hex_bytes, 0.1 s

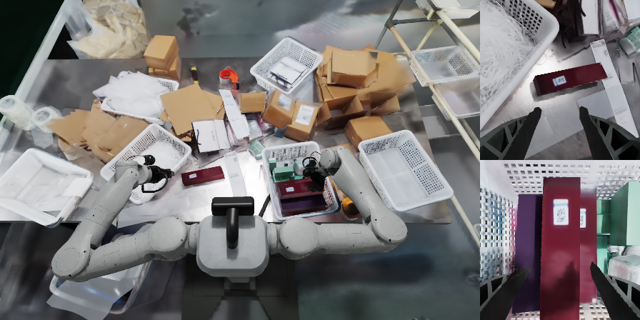R 291 1161 469, -25 97 -3, -15 -1 99, 70. L -348 1085 492, 32 86 39, 94 -32 -6, 46. Camera 1326, -2 89 46, 100 2 0

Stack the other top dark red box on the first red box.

7FD8057F48008008002548008008008008008006F5
